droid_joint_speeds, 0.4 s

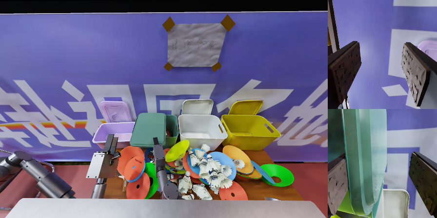R joints 117 -115 -141 -82 -65 61 -6, 482 56 227, 97 22 -11, 12 -2 99, 54. L joints 54 75 14 -107 78 122 -21, 412 248 362, 93 -2 37, 36 -2 -93, 40. Torso joints 284. Base. Camera 78 0 793, 79 1 -61, 1 -100 -1

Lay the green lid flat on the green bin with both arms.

[0.09, -0.31, 0.06, 0.40, -0.10, 0.35, 0.11, 0.31, 0.00, 0.00, 0.00, 0.00, 0.00, 0.00, 0.00, 0.49, 0.000, 0.000, 0.000, 0.000]
